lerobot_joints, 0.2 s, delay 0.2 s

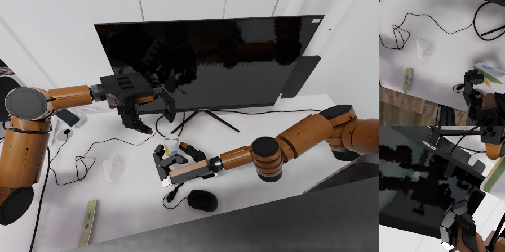R joints 129 -74 1 96 -31 -18 149, 415 -20 129, 99 13 -2, 12 -96 -27, 38, tips -93 -72 150, -112 -133 148, -79 -140 145, -37 -90 43, -19 -109 35. L joints -110 -89 -92 107 -62 -64 -147, 448 25 239, -42 -6 -90, 74 -60 -30, 74, tips -95 69 153, -120 146 153, -96 165 151, -37 91 42, -18 109 35. Torso joints 500. Base. Head -12 55. Camera 96 -13 705, 56 -12 -82, -21 -98 0
{"right_j1.pos": 129.3, "right_j2.pos": -73.5, "right_j3.pos": 1.1, "right_j4.pos": 96.3, "right_j5.pos": -31.1, "right_j6.pos": -17.5, "right_j7.pos": 148.6, "right_grip.pos": 25, "right_thumb_x.pos": -93.5, "right_thumb_y.pos": -72.5, "right_thumb_z.pos": 149.9, "right_index_x.pos": -111.6, "right_index_y.pos": -132.6, "right_index_z.pos": 147.6, "right_middle_x.pos": -78.6, "right_middle_y.pos": -139.6, "right_middle_z.pos": 145.4, "right_ring_x.pos": -36.9, "right_ring_y.pos": -90.1, "right_ring_z.pos": 43.3, "right_little_x.pos": -18.9, "right_little_y.pos": -108.8, "right_little_z.pos": 34.6, "left_j1.pos": -109.6, "left_j2.pos": -89.3, "left_j3.pos": -91.6, "left_j4.pos": 106.8, "left_j5.pos": -62.5, "left_j6.pos": -64.2, "left_j7.pos": -147.4, "left_grip.pos": 49, "left_thumb_x.pos": -95.3, "left_thumb_y.pos": 69.2, "left_thumb_z.pos": 153.2, "left_index_x.pos": -120.3, "left_index_y.pos": 146.2, "left_index_z.pos": 153.5, "left_middle_x.pos": -95.5, "left_middle_y.pos": 164.6, "left_middle_z.pos": 150.6, "left_ring_x.pos": -37.2, "left_ring_y.pos": 90.8, "left_ring_z.pos": 42.0, "left_little_x.pos": -18.5, "left_little_y.pos": 109.2, "left_little_z.pos": 35.2, "t1.pos": 500.1, "forward.pos": 0.0, "left.pos": 0.0, "turn_left.pos": 0.0, "pan.pos": -12.1, "tilt.pos": 54.9}

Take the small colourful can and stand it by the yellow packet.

{"right_j1.pos": 133.2, "right_j2.pos": -81.9, "right_j3.pos": -0.3, "right_j4.pos": 93.1, "right_j5.pos": -21.0, "right_j6.pos": -25.1, "right_j7.pos": 143.9, "right_grip.pos": 23, "right_thumb_x.pos": -93.2, "right_thumb_y.pos": -72.1, "right_thumb_z.pos": 150.2, "right_index_x.pos": -111.4, "right_index_y.pos": -132.5, "right_index_z.pos": 147.7, "right_middle_x.pos": -78.6, "right_middle_y.pos": -139.6, "right_middle_z.pos": 145.4, "right_ring_x.pos": -37.2, "right_ring_y.pos": -90.4, "right_ring_z.pos": 43.2, "right_little_x.pos": -19.3, "right_little_y.pos": -109.2, "right_little_z.pos": 34.1, "left_j1.pos": -109.5, "left_j2.pos": -89.4, "left_j3.pos": -91.7, "left_j4.pos": 106.8, "left_j5.pos": -62.5, "left_j6.pos": -64.3, "left_j7.pos": -147.4, "left_grip.pos": 49, "left_thumb_x.pos": -95.3, "left_thumb_y.pos": 69.4, "left_thumb_z.pos": 153.0, "left_index_x.pos": -120.6, "left_index_y.pos": 146.6, "left_index_z.pos": 153.4, "left_middle_x.pos": -95.5, "left_middle_y.pos": 164.5, "left_middle_z.pos": 150.6, "left_ring_x.pos": -37.5, "left_ring_y.pos": 91.0, "left_ring_z.pos": 41.7, "left_little_x.pos": -18.7, "left_little_y.pos": 109.4, "left_little_z.pos": 34.8, "t1.pos": 500.1, "forward.pos": 0.0, "left.pos": 0.0, "turn_left.pos": 0.1, "pan.pos": -11.9, "tilt.pos": 54.9}
